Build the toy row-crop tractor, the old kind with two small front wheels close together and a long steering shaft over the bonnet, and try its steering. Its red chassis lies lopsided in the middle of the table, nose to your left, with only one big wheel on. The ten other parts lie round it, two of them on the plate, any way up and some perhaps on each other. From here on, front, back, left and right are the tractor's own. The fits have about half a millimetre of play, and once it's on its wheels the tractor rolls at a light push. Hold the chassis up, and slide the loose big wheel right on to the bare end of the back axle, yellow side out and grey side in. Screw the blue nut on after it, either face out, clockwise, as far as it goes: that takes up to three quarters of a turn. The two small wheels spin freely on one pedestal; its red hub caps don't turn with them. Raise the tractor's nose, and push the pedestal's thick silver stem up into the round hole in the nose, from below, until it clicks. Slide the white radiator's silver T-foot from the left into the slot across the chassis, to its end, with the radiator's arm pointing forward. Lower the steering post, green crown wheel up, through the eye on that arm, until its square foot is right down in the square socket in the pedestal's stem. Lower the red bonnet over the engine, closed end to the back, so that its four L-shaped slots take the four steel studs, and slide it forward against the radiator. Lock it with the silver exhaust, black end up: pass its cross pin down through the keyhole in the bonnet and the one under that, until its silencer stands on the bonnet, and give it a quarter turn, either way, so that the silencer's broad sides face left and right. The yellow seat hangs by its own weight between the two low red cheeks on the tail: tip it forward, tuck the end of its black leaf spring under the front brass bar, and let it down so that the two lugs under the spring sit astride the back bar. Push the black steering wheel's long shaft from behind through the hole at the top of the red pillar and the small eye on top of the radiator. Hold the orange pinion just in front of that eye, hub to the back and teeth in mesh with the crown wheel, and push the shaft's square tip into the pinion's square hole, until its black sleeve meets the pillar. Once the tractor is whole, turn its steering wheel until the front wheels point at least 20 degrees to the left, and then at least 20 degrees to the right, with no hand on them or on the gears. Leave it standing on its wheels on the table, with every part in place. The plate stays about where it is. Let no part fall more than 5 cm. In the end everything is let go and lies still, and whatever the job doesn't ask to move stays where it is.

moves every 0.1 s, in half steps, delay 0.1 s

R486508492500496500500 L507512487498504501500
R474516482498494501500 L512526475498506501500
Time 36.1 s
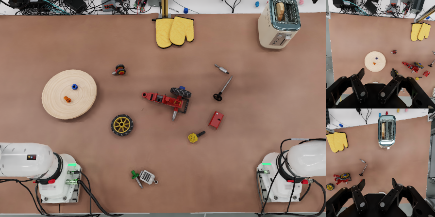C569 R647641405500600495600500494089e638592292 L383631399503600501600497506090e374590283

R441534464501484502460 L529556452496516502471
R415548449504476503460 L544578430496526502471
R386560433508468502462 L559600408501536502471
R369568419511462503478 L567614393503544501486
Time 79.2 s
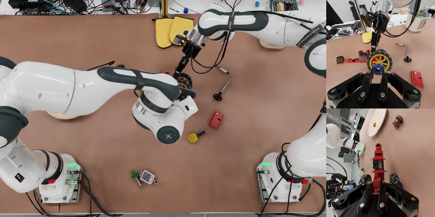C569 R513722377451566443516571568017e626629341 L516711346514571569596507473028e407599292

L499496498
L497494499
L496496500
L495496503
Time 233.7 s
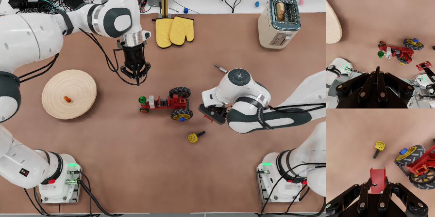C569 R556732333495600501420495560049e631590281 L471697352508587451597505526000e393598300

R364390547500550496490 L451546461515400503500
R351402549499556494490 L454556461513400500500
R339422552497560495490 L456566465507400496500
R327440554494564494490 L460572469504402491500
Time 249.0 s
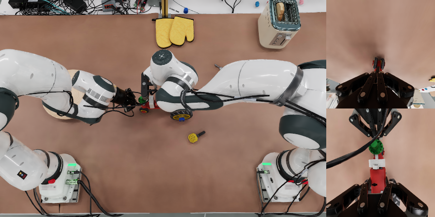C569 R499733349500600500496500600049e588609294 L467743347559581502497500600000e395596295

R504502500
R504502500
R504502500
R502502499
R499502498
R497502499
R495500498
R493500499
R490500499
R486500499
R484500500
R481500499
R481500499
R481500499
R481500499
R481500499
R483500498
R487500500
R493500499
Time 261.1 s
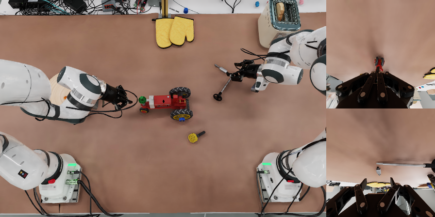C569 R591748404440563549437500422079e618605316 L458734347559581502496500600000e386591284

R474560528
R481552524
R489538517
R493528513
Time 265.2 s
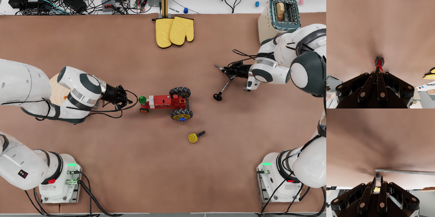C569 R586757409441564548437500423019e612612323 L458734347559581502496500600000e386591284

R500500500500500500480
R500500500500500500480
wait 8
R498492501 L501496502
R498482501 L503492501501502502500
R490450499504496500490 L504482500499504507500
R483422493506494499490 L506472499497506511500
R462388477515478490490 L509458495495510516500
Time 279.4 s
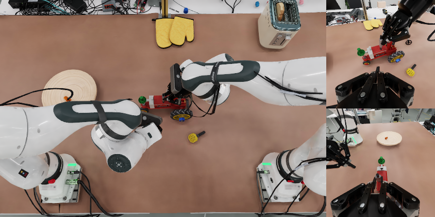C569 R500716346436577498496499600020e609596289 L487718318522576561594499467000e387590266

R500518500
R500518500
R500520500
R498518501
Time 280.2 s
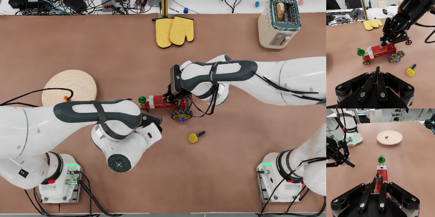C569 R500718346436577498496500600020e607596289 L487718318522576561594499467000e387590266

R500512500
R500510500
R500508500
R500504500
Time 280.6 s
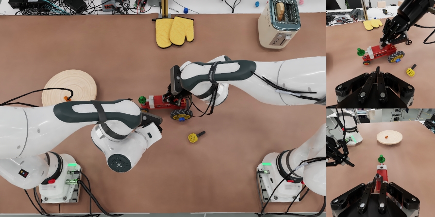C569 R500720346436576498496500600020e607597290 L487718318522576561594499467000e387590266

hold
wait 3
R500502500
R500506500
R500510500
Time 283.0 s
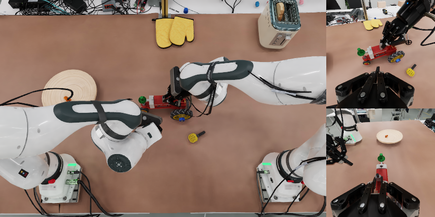C569 R500722346436576497495499600020e605598291 L487718318522576561594499467000e387590266

R500498521500458500490
R500498521502448499490
R499500519502442499490
R496500518502440499490
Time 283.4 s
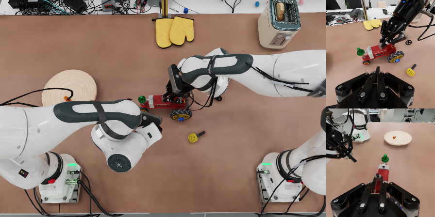C569 R499721346437576484475499597020e605599294 L487718318522576561594499467000e387590266

R496502514504440498490
R494500515504440498490
R495500512503438496490
R497500511503438496490
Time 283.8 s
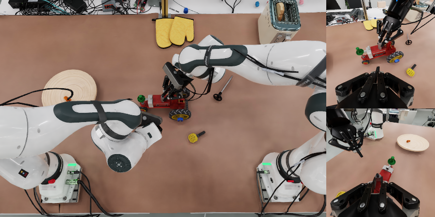C569 R498722347444575466446498584020e602603300 L487718318522576561594499467000e387590266

R499500510502438495490
R500500509502436495490
R501500506502436495490
R501500506502436495490
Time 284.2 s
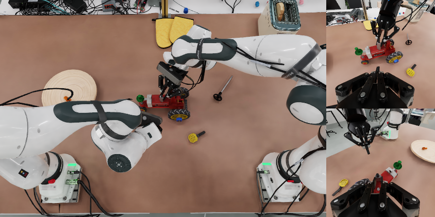C569 R497722347456575451423496563020e597609307 L487718318522576561594499467000e387590266

R502502504502436495490
R504502503502436492490
R505502502502436492490
R505502502502438492490
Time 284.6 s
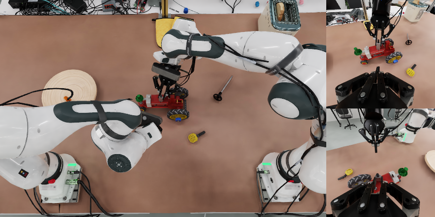C569 R496722347473576441407495536020e591617312 L487718318522576561594499467000e387590266

R511502499501442490490
R516504496500446488490
R522504495500456488490
R527504495500466487490
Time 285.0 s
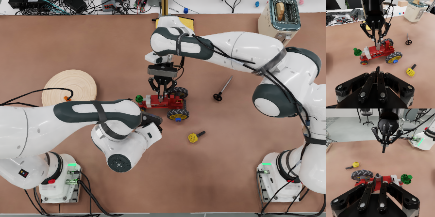C569 R496722347490576436400494508020e585626317 L487718318522576561594499467000e387590266

R527504495500480487490
R525504496502488487490
R525504496502492487490
R525504496502492487490
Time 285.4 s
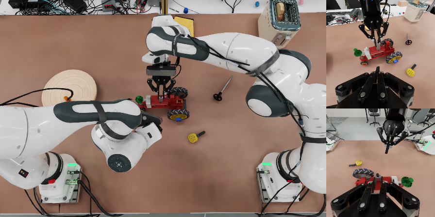C569 R496722347496576435400494499020e583630318 L487718318522576561594499467000e387590266

R526504497502494487490
R526504497502494487490
R523504496502496487490
R515504499501498490490
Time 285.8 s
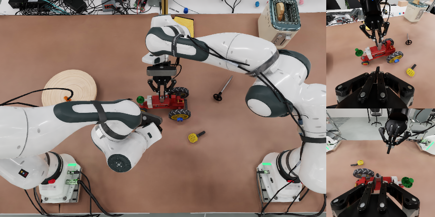C569 R498722347499576435400496496020e583631318 L487718318522576561594499467000e387590266

R508502498503500494490
hold
hold
R500502500502502499516
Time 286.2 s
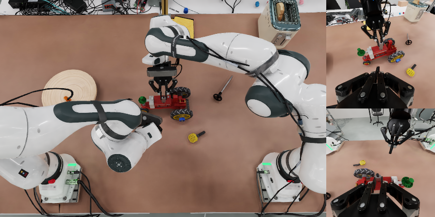C569 R499722346502576435400499495020e582631318 L487718318522576561594499467000e387590266

R500502500500502500516
R500502500500502500516
R500502500500500500508
hold
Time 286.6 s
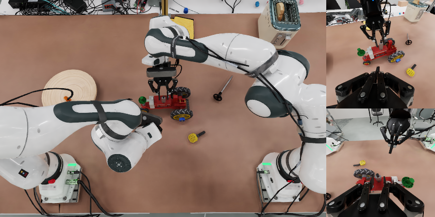C569 R499722346503576435400500496036e582631318 L487718318522576561594499467000e387590266

hold
R500498504
R500498504
R500498504
R499498503
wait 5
R496492509501500502500 L513508495496502502500
R494488515502502504500 L525516491495506503500
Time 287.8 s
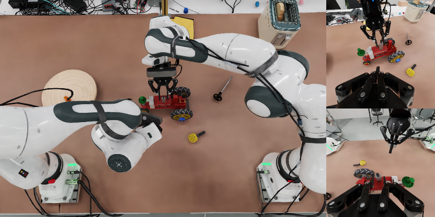C569 R499722346503577436400500496035e582631318 L487718318522576561594499467000e388590266

R496470530 L557536480487520509540
R498454542 L584554475483534514540
R523440542501502497500 L617574468478552519540
R544434540502504495500 L640590464473564522540
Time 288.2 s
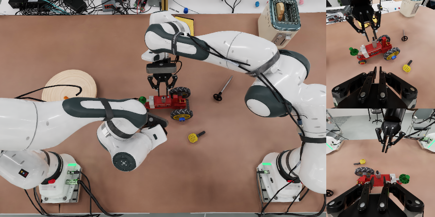C569 R498718350501578437400499496035e583631318 L495721315525580555591501458019e392592274

R582446528508510489500 L653602460473572522540
R612454514512514484500 L660608458472576520540
R644460501520518482500 L645602462478574514531
R663466493525522484500 L632592462482572510519
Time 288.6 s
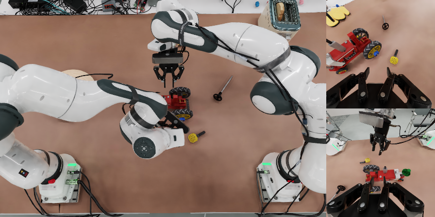C569 R508711358502581441400503500035e587625317 L515732309531588535571503429068e405601297

R679468486531526485500 L599568469489558506506
R691472482534528488500 L571544472496546502500e551560538
R696474479537530489500 L544520480502530499500e532528508
R696476479538532491500 L525504487506518499500
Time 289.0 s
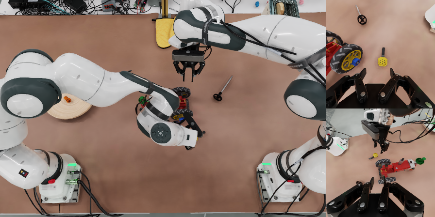C569 R531706363501589455401509514035e601607307 L529743306535592518550498413080e415614312

R677480481536530492500 L512492489506512499500
R655484484535526492500 L507490492506508499500
R611490487527520495500 L502492495506508499500
R575496491521514497500 L498494496506506499500
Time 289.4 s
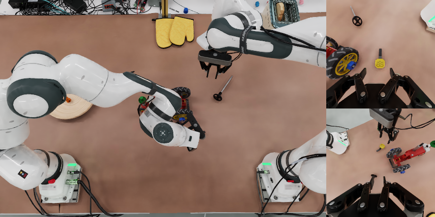C569 R556702365501596472405509530035e619594293 L531744305536592517546498411080e416616312

R541502491512508498500 L498494496504506500500
R523506492508504498500 L498492501504504500500
R514508492505502497500 L497490504
R511506494 L497490506
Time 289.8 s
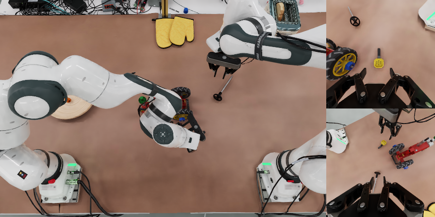C569 R562701365500597478406508534035e626591288 L531744304536592517544499410080e417616312

R510504492 L496494505
R508502493 L494498501
R507500492 L492502498
R504498491 L493506495
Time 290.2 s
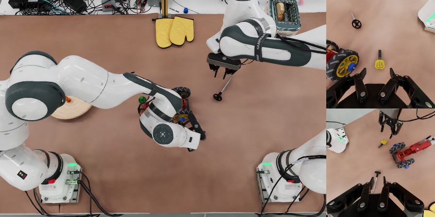C569 R563702365501598479406508534035e626591288 L532743305537591518544500410080e417615311

R502496492 L494504497
R503498496 L496502497
R502498499
hold
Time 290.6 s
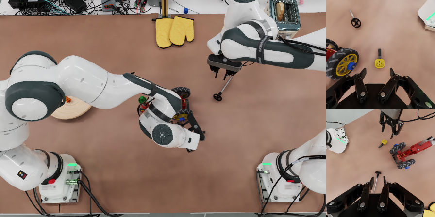C569 R563701364501598479406508534035e627591287 L531743304536591518543501410080e417615311

R500502504
R499502503
R499502503
R499502503
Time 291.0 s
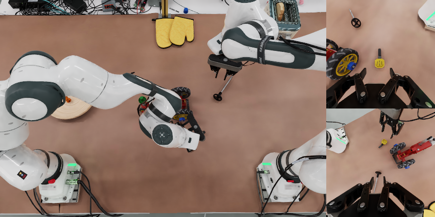C569 R564701364501598480406508535035e627591286 L531743304536591518543501410080e417615311

R499502503
R499502503
R497502504
R496502502 L504504500
R496502502 L511508499
R499502503 L517524502496498502500
R499502503 L523538505496498505500
R499502503 L530558509496498505500
R499502503 L538576507496498505500
R499502503 L541584505
R499502503 L544586501
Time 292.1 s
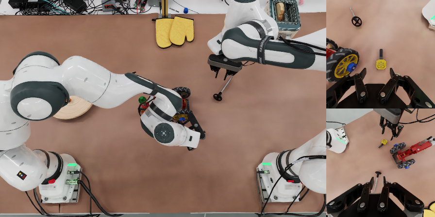C569 R564701364501598480406508535035e627591286 L532747306535592518545500411080e419617312

L539574501
L537560500
L530546502
L526536502
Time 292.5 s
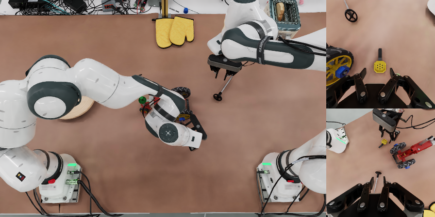C569 R564702364501598479407508535035e627591287 L534754307534592516544499410080e423623314

L523528501
L521526500
L518526499
L517528498
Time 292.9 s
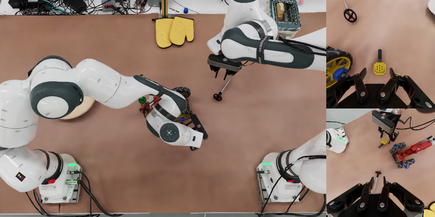C569 R563702364501598480407508535035e627591287 L536755307535592516544499410080e424625314

L515528499
L514526497
L512522498
L506512499
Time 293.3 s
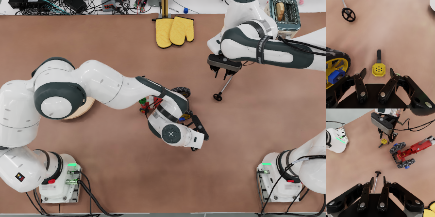C569 R563702364501598480407508535035e627591287 L537757307534592517544500410080e425627315

L503504501
L499496503
L497492504
L496492502
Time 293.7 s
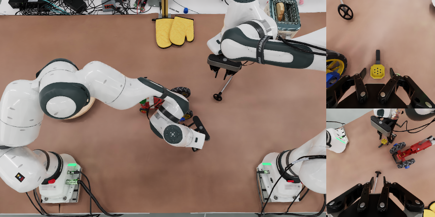C569 R563702364501598480407508535035e627591287 L538759307534593516545499411080e426629316

L496492500
L494492501
L494492501
L494492501
L494492501
L494494501
L493494499
L493496499
L492498498
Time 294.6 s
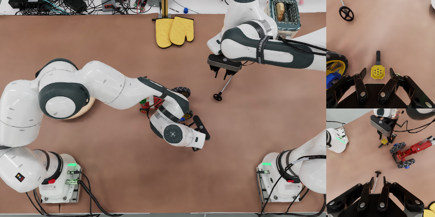C569 R563702364501598480406508534035e627591287 L538758307534592517545500410080e426629315

L495500498
L496500500
hold
hold
